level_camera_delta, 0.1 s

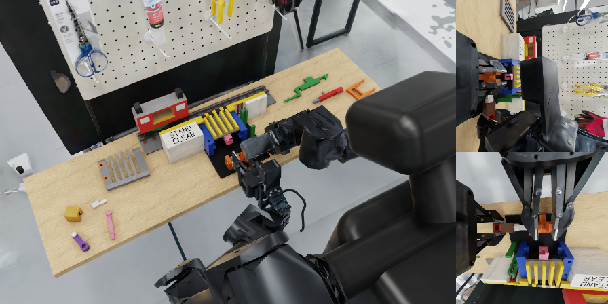R 124 941 669, -19 90 39, -41 -44 80, 22. L 35 914 612, -45 7 89, 89 0 45, 23. Camera 1080, 0 83 56, 100 0 0

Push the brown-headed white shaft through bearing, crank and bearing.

R500500500500500500478 L500500500500500500514
